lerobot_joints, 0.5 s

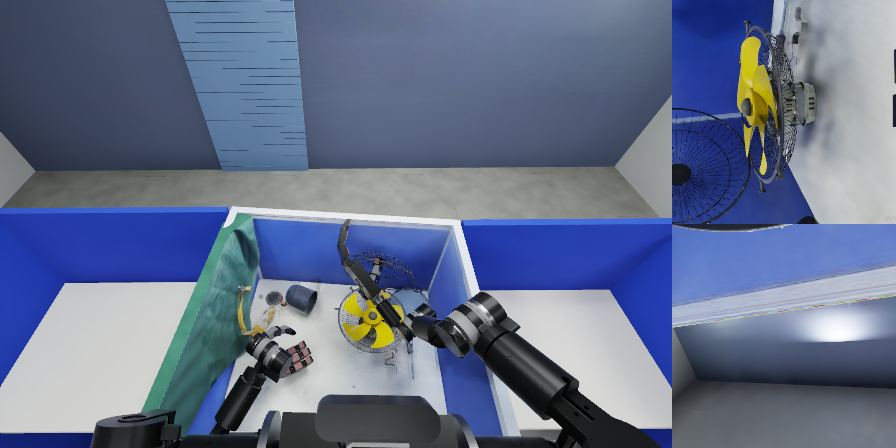R joints -23 116 66 39 -3 -84 -89, 691 -88 428, 92 10 -38, 37 12 92, 117, tips -37 83 170, 69 209 225, 64 236 200, 62 256 169. L joints 69 106 -61 -84 3 102 -150, 469 211 149, 92 1 -40, 31 61 73, 82, tips -28 -95 160, -3 -182 188, -10 -205 163, -12 -221 133. Camera -48 48 1421, 66 1 -75, 1 -100 -1
{"right_j1.pos": -22.6, "right_j2.pos": 115.7, "right_j3.pos": 66.0, "right_j4.pos": 39.1, "right_j5.pos": -3.5, "right_j6.pos": -84.0, "right_j7.pos": -88.7, "right_grip.pos": 100, "right_thumb_x.pos": -37.1, "right_thumb_y.pos": 82.8, "right_thumb_z.pos": 169.8, "right_index_x.pos": 68.9, "right_index_y.pos": 208.8, "right_index_z.pos": 225.4, "right_middle_x.pos": 64.2, "right_middle_y.pos": 236.1, "right_middle_z.pos": 200.5, "right_ring_x.pos": 62.4, "right_ring_y.pos": 256.0, "right_ring_z.pos": 168.9, "left_j1.pos": 68.6, "left_j2.pos": 105.6, "left_j3.pos": -60.7, "left_j4.pos": -83.8, "left_j5.pos": 2.9, "left_j6.pos": 102.1, "left_j7.pos": -150.4, "left_grip.pos": 67, "left_thumb_x.pos": -28.1, "left_thumb_y.pos": -95.5, "left_thumb_z.pos": 159.6, "left_index_x.pos": -3.4, "left_index_y.pos": -181.7, "left_index_z.pos": 188.1, "left_middle_x.pos": -10.2, "left_middle_y.pos": -204.6, "left_middle_z.pos": 163.2, "left_ring_x.pos": -12.3, "left_ring_y.pos": -220.9, "left_ring_z.pos": 132.5}

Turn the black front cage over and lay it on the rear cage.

{"right_j1.pos": -21.3, "right_j2.pos": 114.9, "right_j3.pos": 65.4, "right_j4.pos": 42.3, "right_j5.pos": -7.5, "right_j6.pos": -88.1, "right_j7.pos": -84.6, "right_grip.pos": 100, "right_thumb_x.pos": -37.2, "right_thumb_y.pos": 82.9, "right_thumb_z.pos": 169.6, "right_index_x.pos": 68.7, "right_index_y.pos": 208.8, "right_index_z.pos": 225.4, "right_middle_x.pos": 64.0, "right_middle_y.pos": 236.0, "right_middle_z.pos": 200.4, "right_ring_x.pos": 62.3, "right_ring_y.pos": 256.0, "right_ring_z.pos": 168.9, "left_j1.pos": 68.6, "left_j2.pos": 105.6, "left_j3.pos": -60.7, "left_j4.pos": -83.8, "left_j5.pos": 2.9, "left_j6.pos": 102.1, "left_j7.pos": -150.4, "left_grip.pos": 66, "left_thumb_x.pos": -28.0, "left_thumb_y.pos": -95.5, "left_thumb_z.pos": 159.7, "left_index_x.pos": -3.1, "left_index_y.pos": -181.9, "left_index_z.pos": 188.2, "left_middle_x.pos": -9.8, "left_middle_y.pos": -204.9, "left_middle_z.pos": 163.3, "left_ring_x.pos": -12.3, "left_ring_y.pos": -220.9, "left_ring_z.pos": 132.5}
